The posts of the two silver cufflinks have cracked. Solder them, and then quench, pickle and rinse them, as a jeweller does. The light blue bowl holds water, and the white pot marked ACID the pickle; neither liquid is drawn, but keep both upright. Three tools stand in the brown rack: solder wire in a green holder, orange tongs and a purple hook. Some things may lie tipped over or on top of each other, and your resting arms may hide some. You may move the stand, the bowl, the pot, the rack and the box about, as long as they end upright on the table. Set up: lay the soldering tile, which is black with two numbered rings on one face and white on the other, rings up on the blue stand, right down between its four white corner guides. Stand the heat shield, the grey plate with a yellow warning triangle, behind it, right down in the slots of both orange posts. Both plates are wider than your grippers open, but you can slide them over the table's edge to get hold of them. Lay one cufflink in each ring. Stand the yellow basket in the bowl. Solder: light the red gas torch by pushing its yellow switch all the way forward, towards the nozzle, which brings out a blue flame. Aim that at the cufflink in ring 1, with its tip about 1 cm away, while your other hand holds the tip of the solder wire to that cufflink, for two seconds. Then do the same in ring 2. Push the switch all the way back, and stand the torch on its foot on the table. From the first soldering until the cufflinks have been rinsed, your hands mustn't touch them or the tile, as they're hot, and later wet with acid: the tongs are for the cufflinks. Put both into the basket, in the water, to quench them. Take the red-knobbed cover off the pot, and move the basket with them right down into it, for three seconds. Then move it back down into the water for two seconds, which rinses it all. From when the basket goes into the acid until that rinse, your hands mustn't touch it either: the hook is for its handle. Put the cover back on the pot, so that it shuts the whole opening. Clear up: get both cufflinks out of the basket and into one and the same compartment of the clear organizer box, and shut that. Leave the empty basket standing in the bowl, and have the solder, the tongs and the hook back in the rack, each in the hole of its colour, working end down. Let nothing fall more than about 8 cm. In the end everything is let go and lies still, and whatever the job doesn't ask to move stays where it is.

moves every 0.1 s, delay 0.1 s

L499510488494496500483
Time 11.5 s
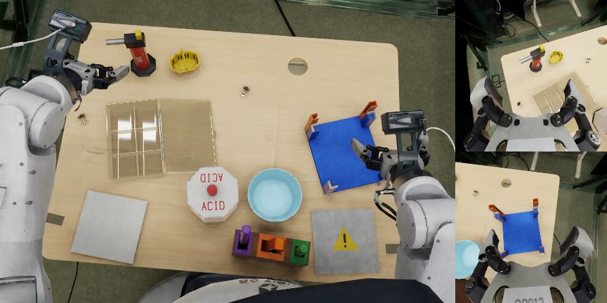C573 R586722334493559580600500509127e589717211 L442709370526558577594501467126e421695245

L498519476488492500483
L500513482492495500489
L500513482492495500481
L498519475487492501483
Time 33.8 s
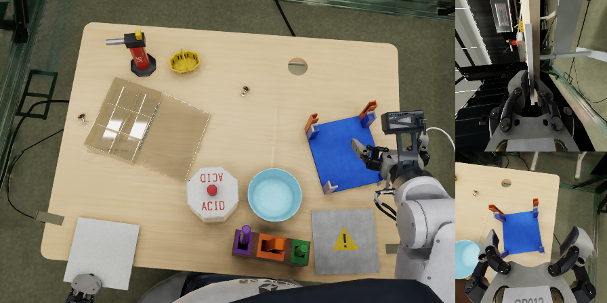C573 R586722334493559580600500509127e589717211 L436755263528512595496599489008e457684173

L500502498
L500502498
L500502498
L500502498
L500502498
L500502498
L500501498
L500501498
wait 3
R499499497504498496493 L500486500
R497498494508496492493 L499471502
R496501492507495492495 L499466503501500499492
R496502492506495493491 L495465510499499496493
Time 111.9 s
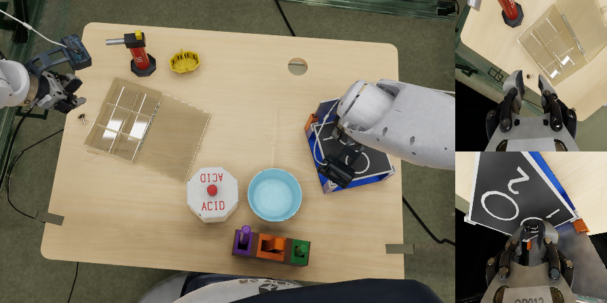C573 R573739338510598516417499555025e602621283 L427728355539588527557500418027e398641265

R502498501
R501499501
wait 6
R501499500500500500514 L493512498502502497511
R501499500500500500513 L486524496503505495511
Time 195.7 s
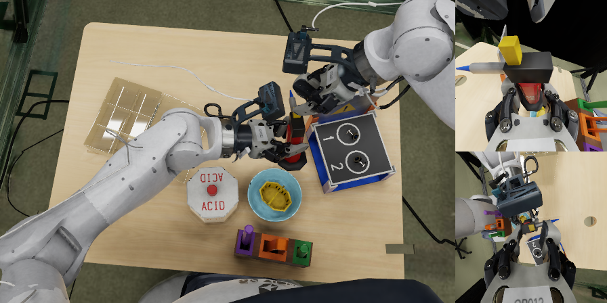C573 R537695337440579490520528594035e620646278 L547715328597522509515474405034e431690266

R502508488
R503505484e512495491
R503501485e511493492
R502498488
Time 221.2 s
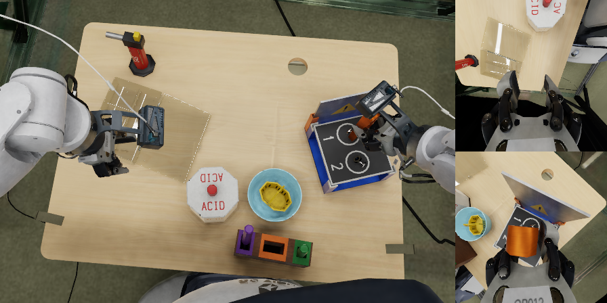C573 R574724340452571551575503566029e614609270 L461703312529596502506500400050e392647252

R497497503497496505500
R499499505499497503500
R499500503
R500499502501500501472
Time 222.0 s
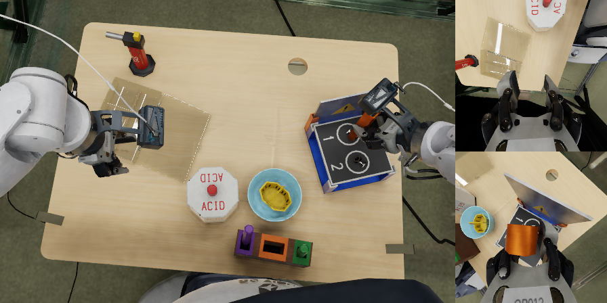C573 R573724341446570547572508569025e614611271 L461703312529596502506500400050e392647252

R499498501
R499498501
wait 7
R499485500
R498470499
R488474493
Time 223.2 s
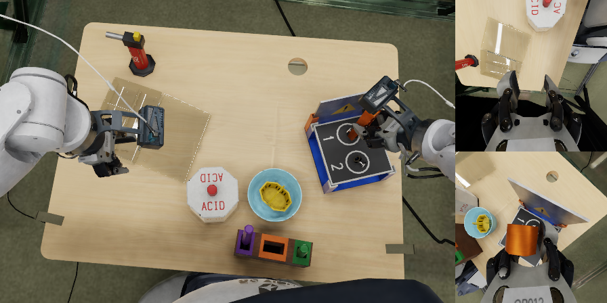C573 R573720341446570546571509569025e614609270 L461703312529596502506500400050e392647252

R476488484501498500490
R474496481500497500490e501495494
R474499482500497500490e502498496
R471502481
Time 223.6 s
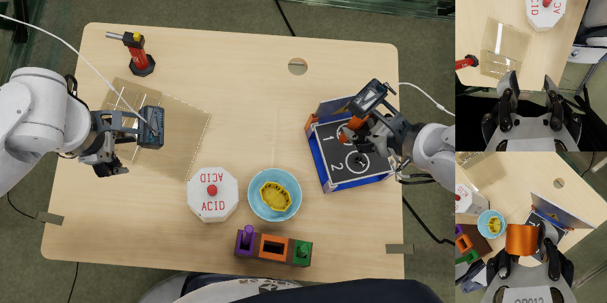C573 R564715335446570546570508571025e613603266 L461703312529596502506500400050e392647252

R468504479500497501490
R480502486
R481504486499498500490
R475504483500498499490
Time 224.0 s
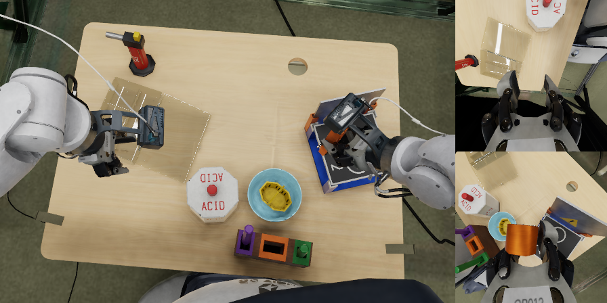C573 R554716329444570545568508573025e611603266 L461703312529596502506500400050e392647252

R468505477499497500490
R481504485e501504503
R481504486499498500490e503506503
R475504484500498501490
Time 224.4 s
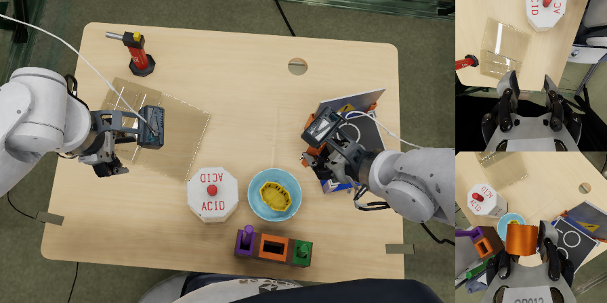C573 R545717323443570543566508575025e609603268 L461703312529596502506500400050e392647252

R470504479500497501490
R481504485
R484503488499498500490
R485503489
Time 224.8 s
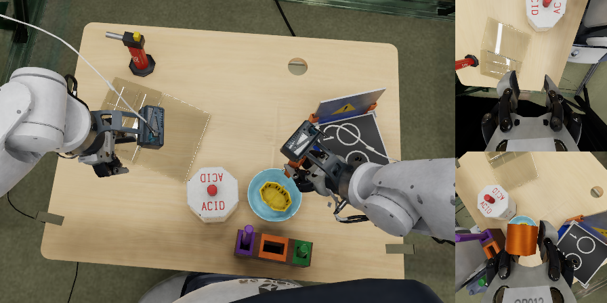C573 R536718317442570542564508576025e607604270 L461703312529596502506500400050e392647252

R485503489
R488503491500498500490
R490502493
R493502494e502505503
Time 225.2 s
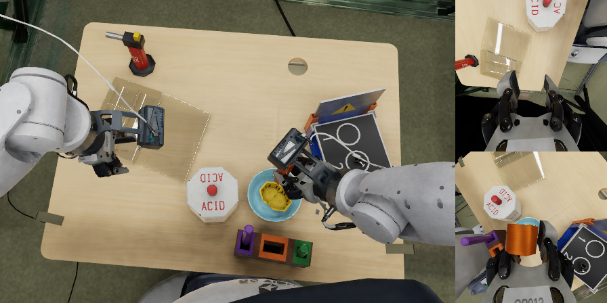C573 R531718314441570541563508577025e605605272 L461703312529596502506500400050e392647252

R494502494e503505502
R494502495
R494501495
R494501495499499500490
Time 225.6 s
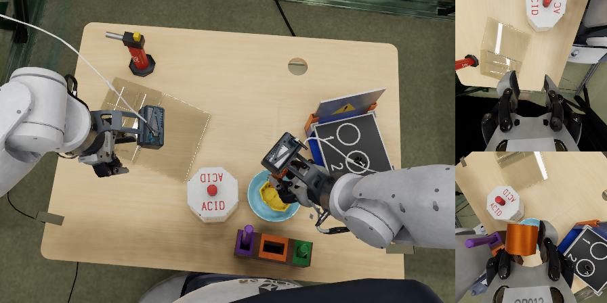C573 R528719312441570540562508578025e605606273 L461703312529596502506500400050e392647252

R495502496
R498502498
hold
hold
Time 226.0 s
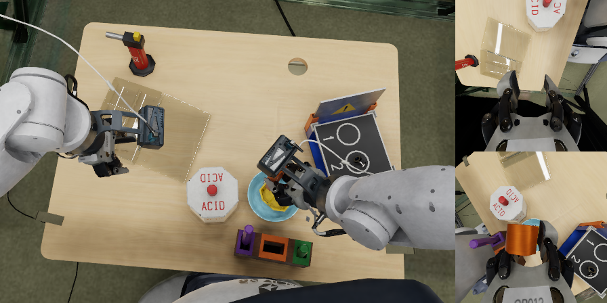C573 R527719310441570539562508578025e604607274 L461703312529596502506500400050e392647252

hold
R501512500501499501490
R500522499502498501490
R502528497
R502525498
R502519499e502518509
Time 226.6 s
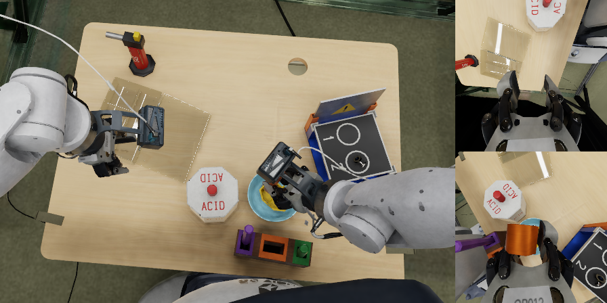C573 R527726310439569540560507580025e603612278 L461703312529596502506500400050e392647252

R501515500e504516506
R501512500
R501510500
R501508500
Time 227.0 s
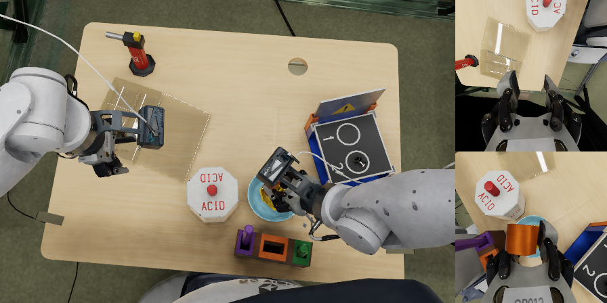C573 R527732310439569539560508580025e603618281 L461703312529596502506500400050e392647252

R501507500
R501507500
R501508500
R501508500
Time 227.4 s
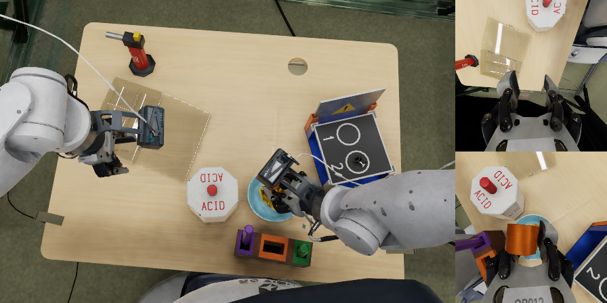C573 R527735310439569539560508579025e603620282 L461703312529596502506500400050e392647252

R501506500
R501503500
hold
hold
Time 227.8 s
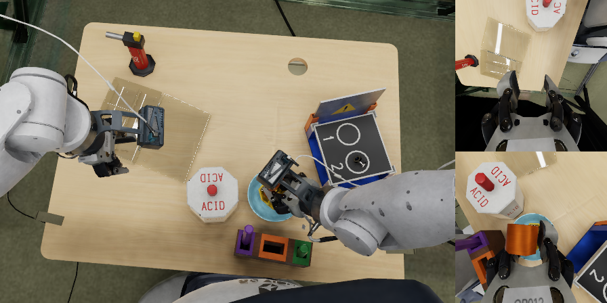C573 R527736310439569539560508579025e603622283 L461703312529596502506500400050e392647252

hold
R500501500501500500514
R500501501500500500506
hold
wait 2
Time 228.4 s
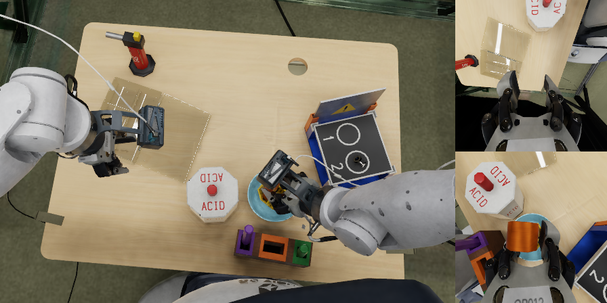C573 R527737310439569540560508579032e603622283 L461703312529596502506500400050e392647252

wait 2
R500485500
R500470500
R499456502
R501451502
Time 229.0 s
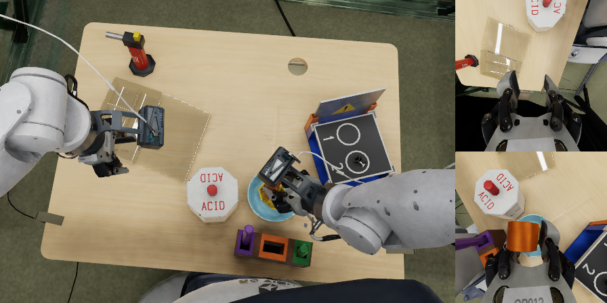C573 R527730310440570539560508579032e605616279 L461703312529596502506500400050e392647252

R514463506502499501500e527477472
R527478509502497501500e531488474
R531489509
R532492511501499500500
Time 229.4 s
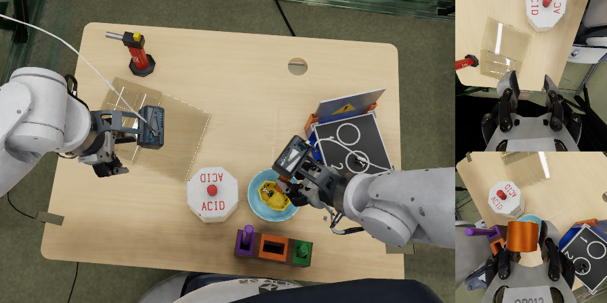C573 R534717311438569537557508581032e613607269 L461703312529596502506500400050e392647252

R535494511501497500500
R535496512500498499500
R535497512500498499500
R535498511501497500500e521506484
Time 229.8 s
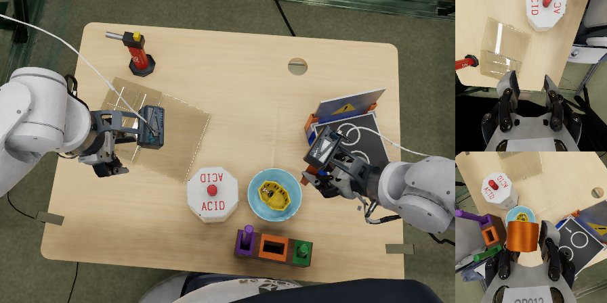C573 R546716314436569534553508584032e619605263 L461703312529596502506500400050e392647252

R535499512e522508486
R534501511501499500500
R534502511501497500500
R532502511
